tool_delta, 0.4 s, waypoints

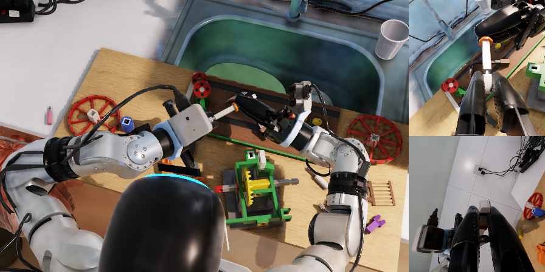R 68 671 429, -86 -26 43, -11 93 35, 9. L 8 678 395, 69 40 60, 48 37 -79, 9. Camera 860, 0 88 47, 100 0 0

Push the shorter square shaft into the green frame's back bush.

R500501501500500500491 L500502500499500499510
